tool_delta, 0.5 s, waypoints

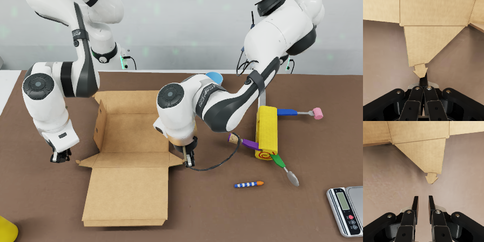R -379 827 467, -12 99 2, -9 0 -100, 18. L 34 850 464, 17 98 3, -12 -1 99, 0. Camera 896, 0 81 59, 100 0 0

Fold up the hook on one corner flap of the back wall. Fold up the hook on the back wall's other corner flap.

R512507519500495500486 L500500500501500501500
